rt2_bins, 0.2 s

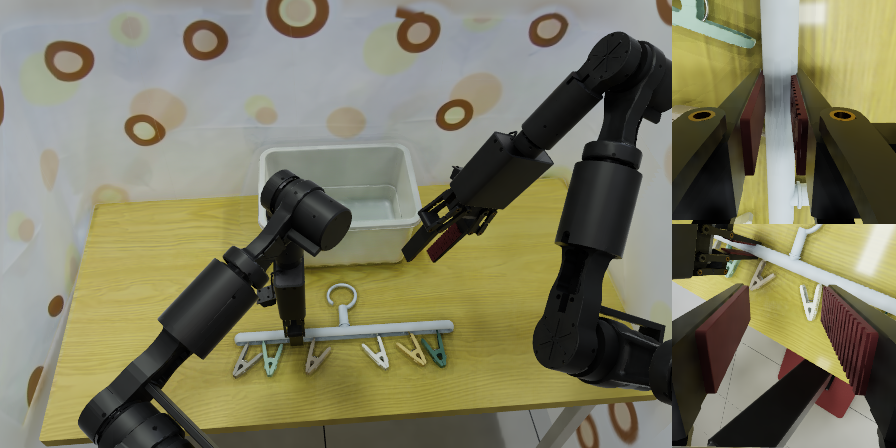R 508 -127 226, -3 50 -86, 26 -83 -49, 43. L 508 72 19, 1 0 -100, 100 -4 1, 14. Camera -5 58 914, 64 -7 -76, -11 -99 0

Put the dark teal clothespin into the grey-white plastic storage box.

0 128 128 128 128 128 128 121 128 129 138 128 128 128 255
